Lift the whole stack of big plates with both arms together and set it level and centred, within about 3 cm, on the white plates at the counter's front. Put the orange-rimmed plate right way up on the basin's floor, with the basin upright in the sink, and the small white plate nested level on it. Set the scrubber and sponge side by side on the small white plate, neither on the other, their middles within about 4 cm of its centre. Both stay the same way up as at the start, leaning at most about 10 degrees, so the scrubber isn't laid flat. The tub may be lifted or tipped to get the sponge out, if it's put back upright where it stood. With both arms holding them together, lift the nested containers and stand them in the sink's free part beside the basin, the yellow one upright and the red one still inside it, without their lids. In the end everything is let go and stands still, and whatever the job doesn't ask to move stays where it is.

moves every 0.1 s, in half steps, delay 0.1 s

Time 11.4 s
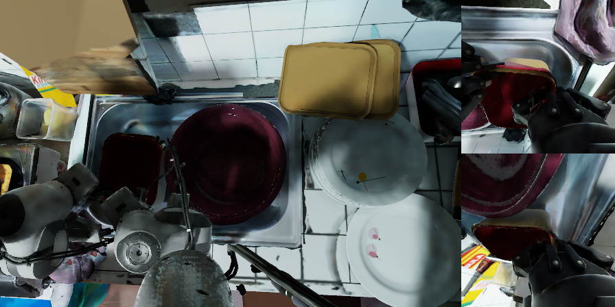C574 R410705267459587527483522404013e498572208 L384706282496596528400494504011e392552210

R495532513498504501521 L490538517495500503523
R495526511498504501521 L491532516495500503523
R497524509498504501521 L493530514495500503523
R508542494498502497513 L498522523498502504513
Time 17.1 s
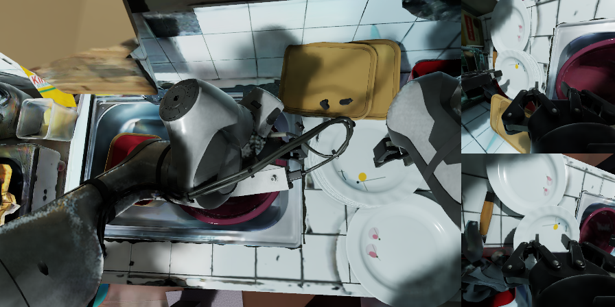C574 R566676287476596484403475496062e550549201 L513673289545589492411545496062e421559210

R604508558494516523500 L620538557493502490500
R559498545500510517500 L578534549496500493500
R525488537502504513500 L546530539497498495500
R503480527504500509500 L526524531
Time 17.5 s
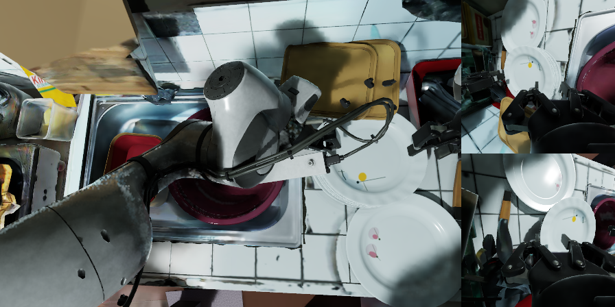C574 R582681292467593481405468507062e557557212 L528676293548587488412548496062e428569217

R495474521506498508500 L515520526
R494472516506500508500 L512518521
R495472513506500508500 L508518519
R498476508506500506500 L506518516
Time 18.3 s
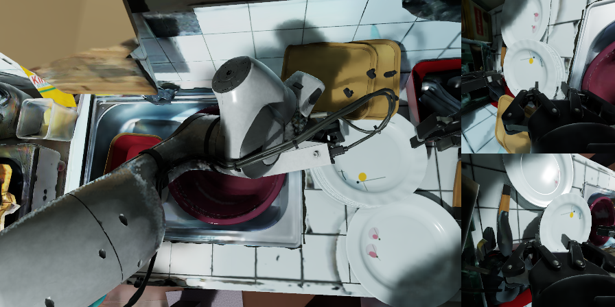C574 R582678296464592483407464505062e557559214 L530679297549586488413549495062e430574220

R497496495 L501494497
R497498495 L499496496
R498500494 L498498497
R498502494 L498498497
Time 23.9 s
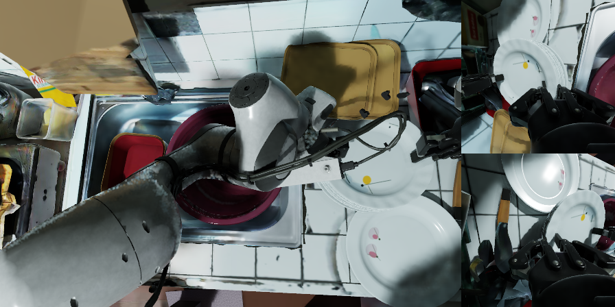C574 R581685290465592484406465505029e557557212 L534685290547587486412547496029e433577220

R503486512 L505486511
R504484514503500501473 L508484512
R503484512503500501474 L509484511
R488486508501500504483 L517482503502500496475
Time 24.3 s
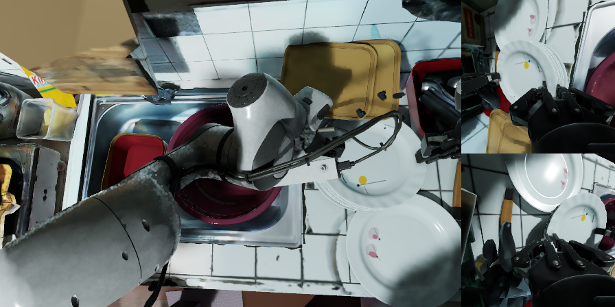C574 R583684291466593485406466505014e557557212 L533686291546588486411546496024e432577220

R487500502498500504489 L514494496499500498478
R497520495 L506510491497500499480
R507530493 L502520489496500501482
R510532493 L501522487496500501482
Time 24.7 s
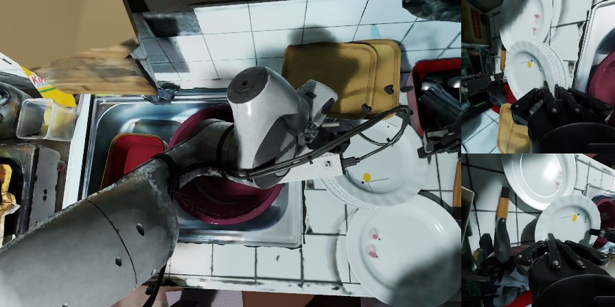C574 R581680292465592486407465503000e557556211 L535681293547587488412547497018e432576219

R509526496 L501522487496500501482
R507516503 L502522489
R506504508 L502522489
R505496511 L502522489
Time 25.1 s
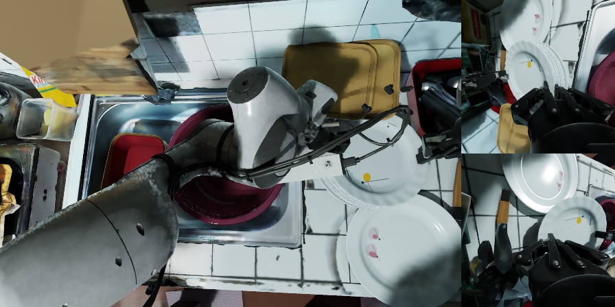C574 R581684290464592484407464505000e557557212 L535681293547587488412547497018e432576219

R505494511 L502522489
R503496508 L501522490
L501522490
L501522490
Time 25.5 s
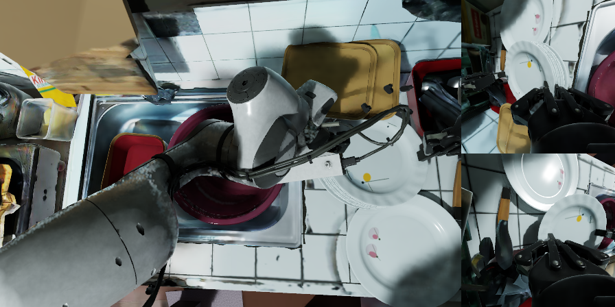C574 R582683291464592485407465505000e558557212 L535681293547587488412547497018e432576220

L501522490
L501522490
R500498500500500500517 L502532492
R499496503500500500517 L502540496
R501492504500500500531 L502550499
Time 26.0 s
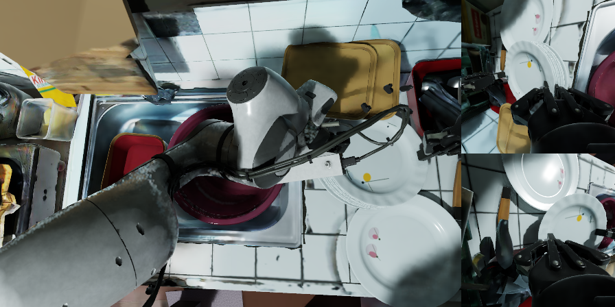C574 R582683292464592485407465505006e558557212 L535681293548587488412548497018e432576220

R502490506500500500522 L502558503
R501488509500500500530 L502568506
R500486507500500500521 L501574509
R500486507500500500530 L501568509
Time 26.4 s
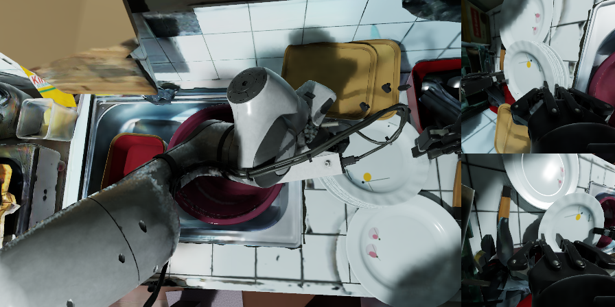C574 R582682293465592486406465505040e558557212 L535683293548587487412548496020e433577220

R499486506498498501521 L503558508
R500500500500500500517 L500500500500500500490
R500500500500500500512
hold
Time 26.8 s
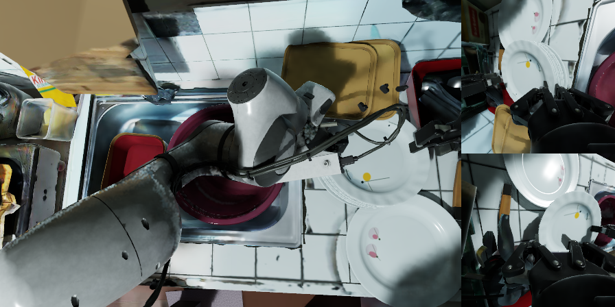C574 R583681294465593486406465505064e558557212 L535684293548587487412547496020e433577221

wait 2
L498504501
L497510502
L497514502
L495518503
L493516504500500500514
L492516506
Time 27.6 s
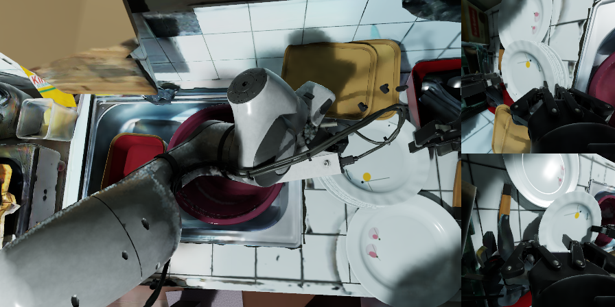C574 R583682294465593486406465505066e558557212 L535684293548587487412547496020e433578221

L490514507500500500525
L491506508500500500518
L493488514502500499520
L491482518502500499511
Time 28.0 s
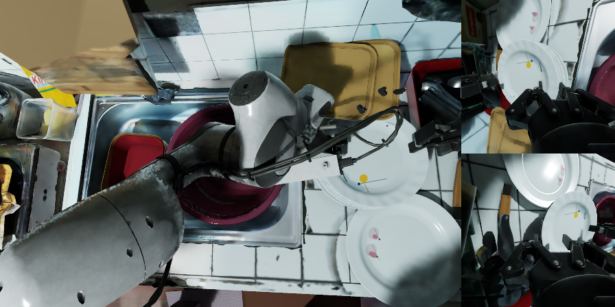C574 R583682294465593486406465505066e558557212 L535686292547587486412547495045e433578221

L484484516502500499520
L478484515501502502511
L476490511501502502510
L474492508
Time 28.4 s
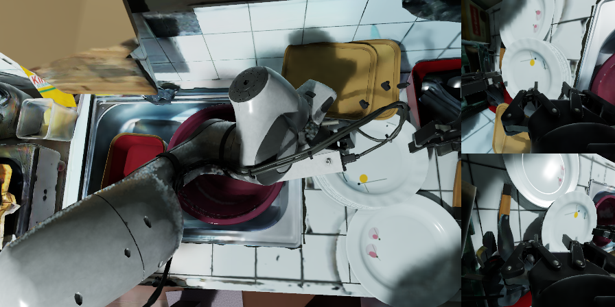C574 R583682294465593486406465505066e558557212 L536684294548587488413548495066e433578221

L473496506
L473498506
L473500506
L473500506
L475500505
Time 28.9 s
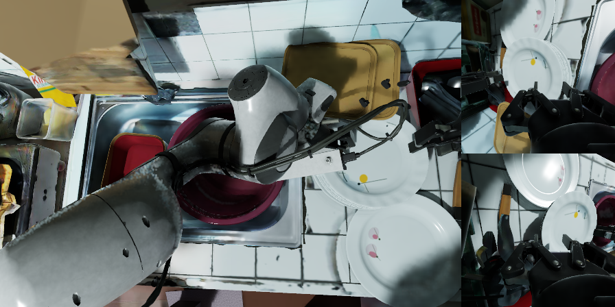C574 R583682294465593486406465505066e558557212 L535683295548587488413548495066e433578221

L479500502
L486500497
L493502493
L496502493
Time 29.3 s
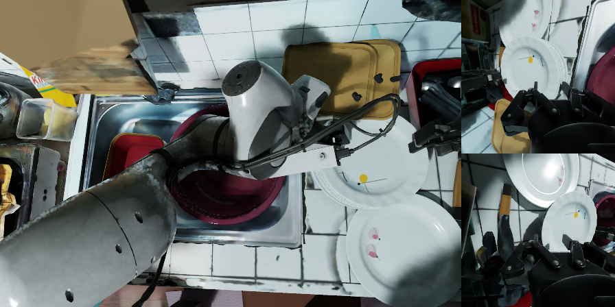C574 R583682294465593486406465505066e558557212 L533683296548587487412548495066e432578221

L498502497
hold
hold
hold
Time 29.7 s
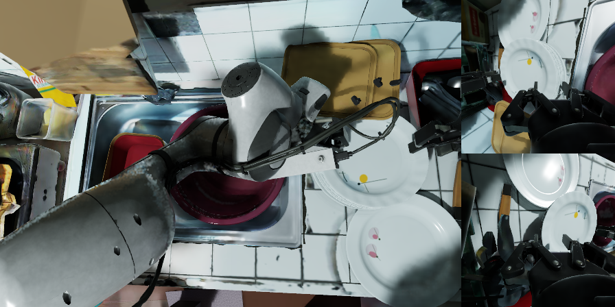C574 R583682294465593486406465505066e558557212 L532683295547587487412547496066e432577221

hold
R496518498498500501500 L507516500502498499500
R493534497497498502500 L512530499
R492552496494498502500 L516544499502496496500
R492558498494498502500 L521550503502496496500
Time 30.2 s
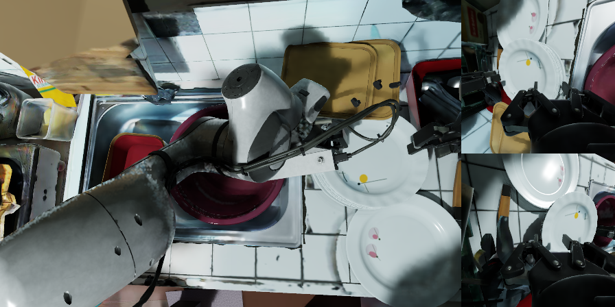C574 R582683293464592485407465506066e558558213 L532684294547587486412547496066e432577221

R492550503 L523546506503494493500
R491540508 L527540508503494493500
R493530512 L531532510503496493500
R495518513501496502460 L528524510503496493460
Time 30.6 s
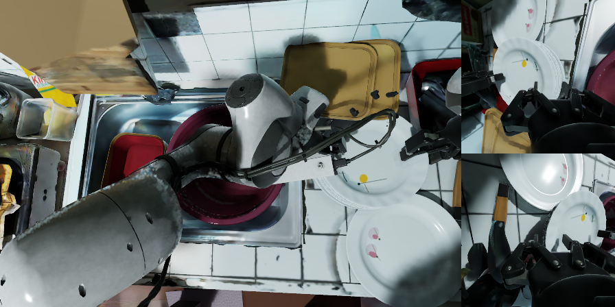C574 R581691291464592482407465508066e558561216 L532690293547588487412546496066e433579222

R497510514503496501460 L528516513503496493460
R499506513503496501460 L526512514503496493460
R502504513503496501460 L524510515501496494460
R498506508502496499460 L522516512501496494460
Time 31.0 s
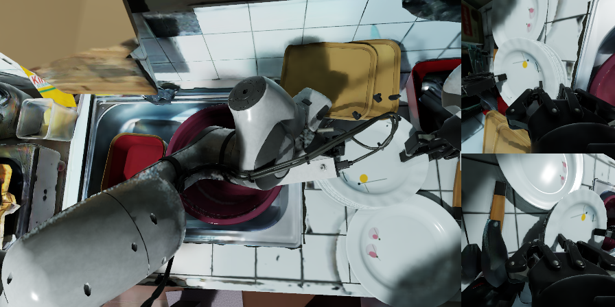C574 R579691292463591482407464507042e558561217 L534690293547587487412547496038e433580222

R501510504502496499461 L518520509501494497467
R495508503502496499462 L520518508501494497470
R495500503502496499462 L520510508501494497470
R495492503 L520502508501494497470
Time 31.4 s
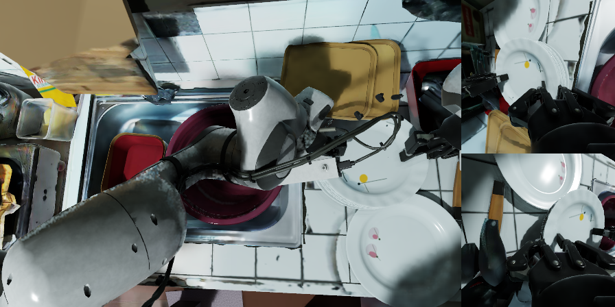C574 R579691292463591483407463507038e558561216 L535689293548587488412548497031e433580222

R495492503 L520502508501494497490
R495492503 L520502508501494497490
R495492503 L520502508501494497490
R495492503 L520502508501494497490
R495492503 L520502508501494497490
R495492503 L520502508501494497490
R497492502 L520502508501494497490
R496492501 L520502508
R494492499 L519502507
R494494499 L519502507
R494494499 L519502507
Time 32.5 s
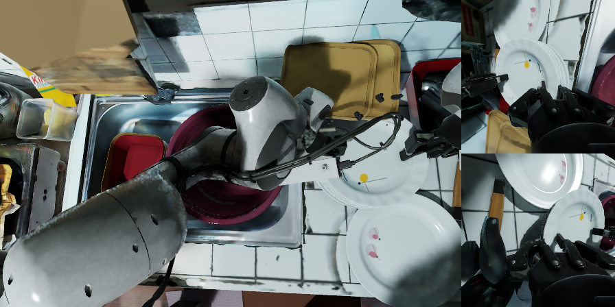C574 R579691293463591483407464506038e558561216 L535689293548587488412548497031e433580222

R493494497 L519502507
R493494497 L519502507
R495494496 L519500507
R491492497 L519498507
R485490496 L519496507
R485484496 L519490507
R485476496 L519482507
R485468496 L519474507
R485462496 L519466507
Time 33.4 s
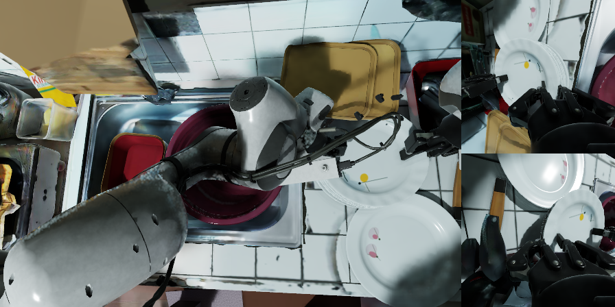C574 R579690293464592483407465505038e558561216 L535690293548587488412548497031e433580222

R484454494 L519458507
R484446494 L519450507
R486442493 L519446507
R484438491 L519440507
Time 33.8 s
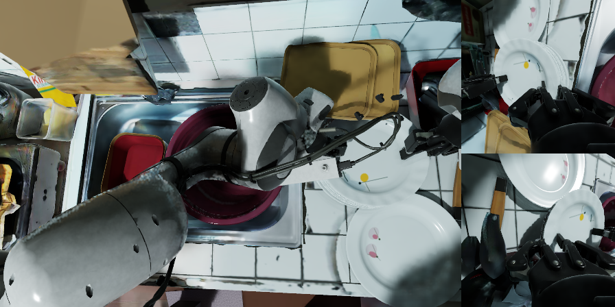C574 R579690293465592483406465504038e557561216 L535690293548587488412548496031e433580222

R484440491 L519442507
R483444490498504504490 L519446507
R483452490496504505490 L518452505
R482458488496506505490 L518456505
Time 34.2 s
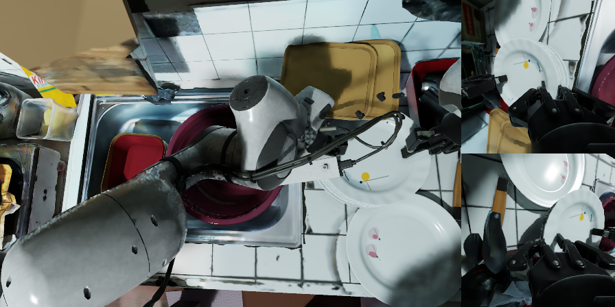C574 R579689294466593483406466503038e557560216 L535689293548587488412548496031e433580222

R482458488496506505490 L518458505
R482458488496506505490 L518458505
R482458488496506505490 L518458505
R482458488496506505490 L518458505
R482458488496506505490 L518458505
R482458488496506505490 L518458505
R482458488496506505490 L518458505
R482458488496506505490 L518458505
R482458488496506505490 L518458505
R482458488496506505490 L518458505
R482458488496506505490 L518458505
R482458488496506505490 L518458505
R482458488496506505490 L518458505
R500500500500500500490 L500500500500500500490
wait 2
R503490501 L504490502
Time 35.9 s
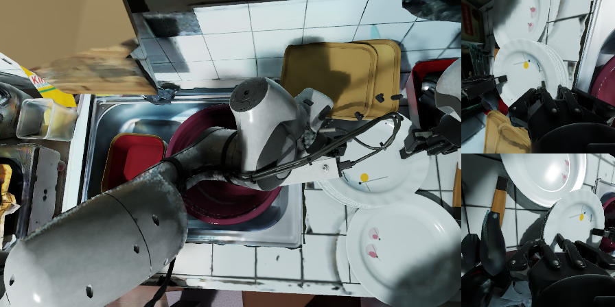C574 R579690294467593483406467502038e557560216 L535690292548587488412547496031e434580222

R503490501 L502490503
R494486502 L512486504
R484484501 L519484504
R484472501 L519472504
R484462501 L519462504
R483448500 L521448503
R484434498 L520434501
R483424497 L519422499
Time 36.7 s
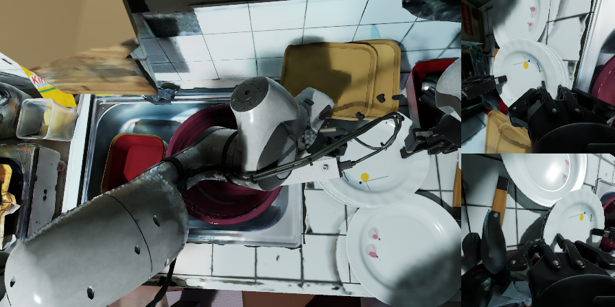C574 R580689294467593484406467502038e557560215 L535689293548587488412548496031e434579221

R482418491 L518414495
R483418475 L519414478
R483422461496502505490 L520418465
R484434448494496506490 L521428442497492502490
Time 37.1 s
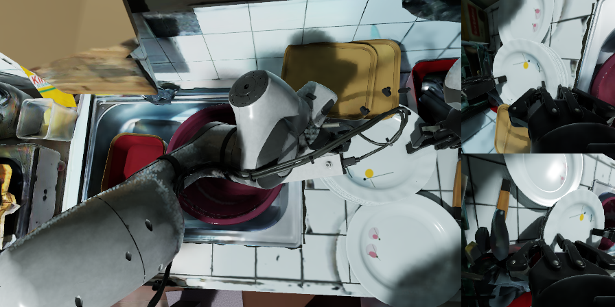C574 R581682295468594485405468501038e557557212 L536683294548587490413548497031e433577220

R483444439494488506490 L521436423497486502490
R482456437494478506490 L524448407497474502490
R483464442496470508490 L526454398500466500490
R481468443497464509490 L528456395502460499490
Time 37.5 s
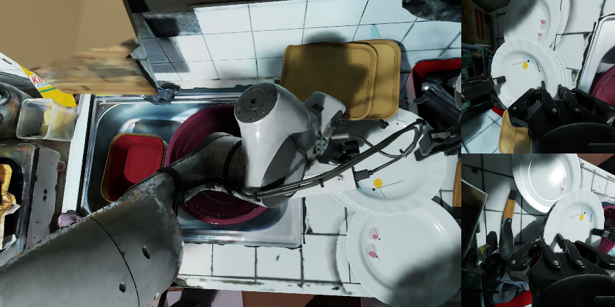C574 R583679290471594482405469495038e557555209 L538680285547588491412547491032e434572215

R478470442497462509490 L528456395501456497490
R475468442497462509490 L529454396501456497490
R475466442497462509490 L530452401501456497490
R474466440497464509490 L533452403501458497490
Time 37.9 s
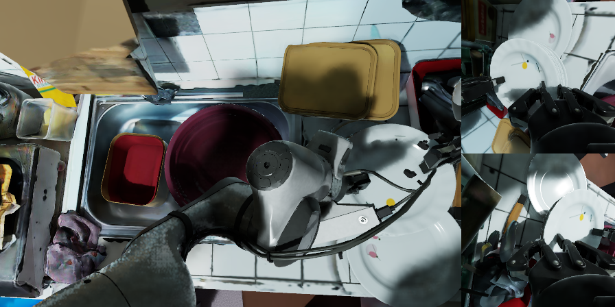C574 R585679284475594476408469476038e557554208 L542681270547588501415545473032e436565205

R478464438497464509490 L536452406502458496490
R476464446497474509490 L530452429502468496490
R479466444497476509490 L532454433502470496490
R481468440498476508490 L535454433502472496490
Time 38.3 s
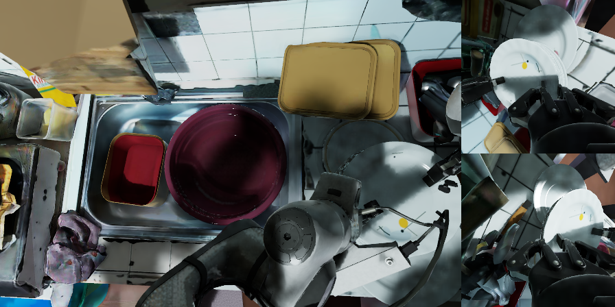C574 R585679278479593470415468459038e556552205 L546680256545589510421545458032e440561195

R483468446498480508490 L534454443502474496490
R486470440498478508490 L540456437502474496490
R490470435498478508490 L543458435504472495490
R491472436500478507490 L544458439504474495490
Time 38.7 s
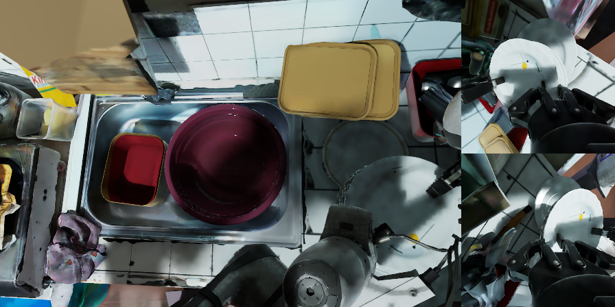C574 R586679272482593467421466449038e556550203 L550680245542589515427544447032e443560185

R493472432500478507490 L546460435504474495490
R496474430500476507490 L550462435504472495490
R496476437502478506490 L549464448504474495490
R500488442502480506490 L549474458504476495490
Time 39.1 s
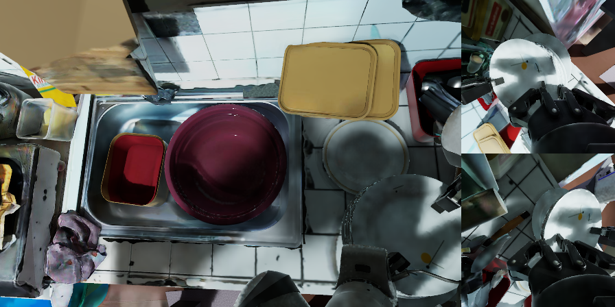C574 R587678264486592463431464438035e555548199 L556679231539590522436543436031e448560172

R500500447503484505465 L547484466505480497490
R499518460503490505466 L539500490505486497490
R500530471502496503466 L532512508505492497490
R501532480 L527514523504496495490
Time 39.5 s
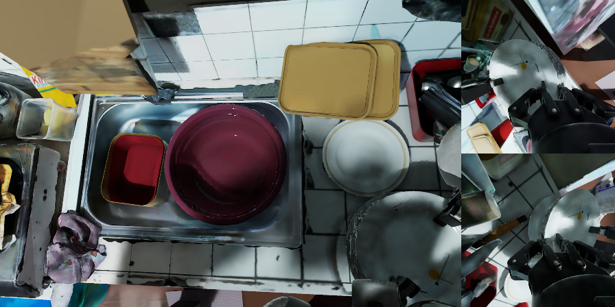C574 R587681258487592462436463432034e555547197 L558682223537590525441543432031e451562165

R499534488 L526514531504496495490
R501532490 L525510534503496493490
R501530490 L525508534503498493490
R502520489 L525496534502498492490
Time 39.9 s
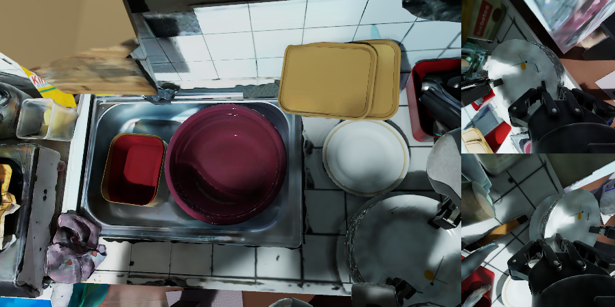C574 R587687258489592463437464431034e555548199 L558689222536590526441543432031e454566164

R502516489501504504490 L525492534502498492490
R501514487501504504490 L523488535502498492490
R499516488501504504490 L522492536502498492490
R499518488501504504490 L522494536502498492490
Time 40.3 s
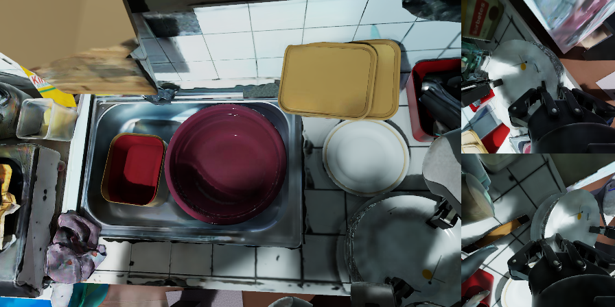C574 R587689258489592463437465431034e556549200 L559691222536590526441543432031e455567164

R501518487501506504490 L521494534501498494490
R500518486501506504490 L519494535501498494490
R502516489501506504490 L517492532501498494490
R504514492501506504490 L515490529501498494490
R508514494501506504520 L511490527501498494516
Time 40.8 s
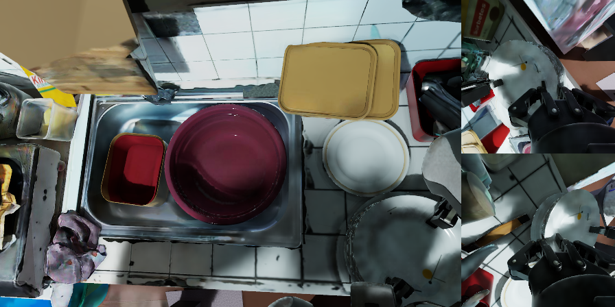C574 R587689258489592463438465430034e556549200 L559691222536589526441544432031e455568164

R511512498501506504520 L508488523501498494516
R511512498501506504520 L508488523501498494516
R508512494498506504514 L503494519501498497508
R504512492496506505505 L495504511
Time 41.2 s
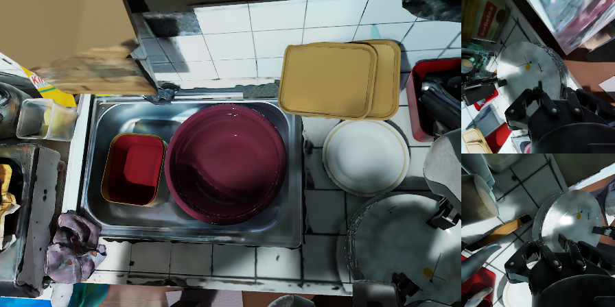C574 R588689259490593464437466430051e556549200 L561689224539588527442546432047e455568165

R503514491496506505500 L493508507
R505514489496506505500 L493508507
R505514489496506505500 L494508509
R504514492496506505500 L492508510
R504514495498504504500 L494508509
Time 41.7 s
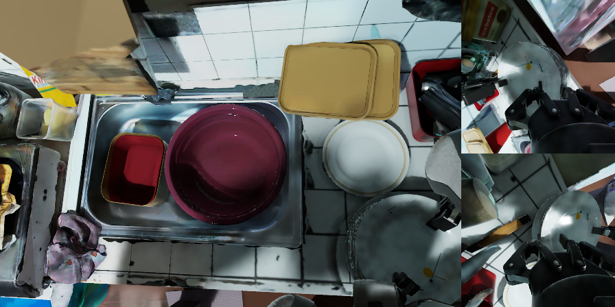C574 R588689258489592464437465431054e556549200 L561688224539588527443546432046e455568165

R502514499 L494506509
R501510502 L494506506
R501506504 L497504502
R502502506
